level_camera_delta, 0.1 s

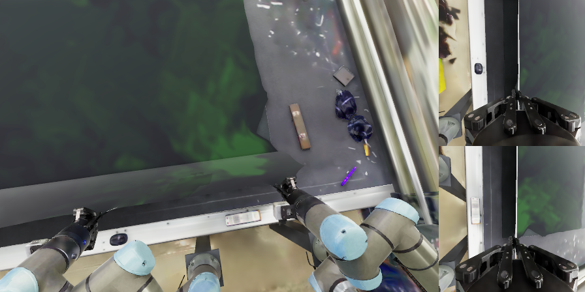R 273 708 0, -6 94 34, -14 -34 93, 9. L -332 710 -88, -5 94 33, -14 -33 93, 9. Camera 1057, 8 98 20, 100 -8 0

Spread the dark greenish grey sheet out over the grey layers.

R509543442500500500491 L507541443500500500491
